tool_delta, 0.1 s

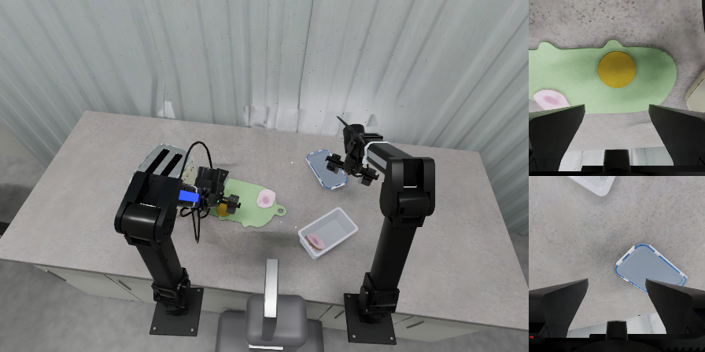R 305 849 584, 12 97 23, -88 0 47, 73. L -131 894 513, 16 86 48, -95 1 31, 72. Camera 984, 2 82 57, 100 -2 0

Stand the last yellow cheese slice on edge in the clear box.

R500500500500500500501 L503500506500495500501
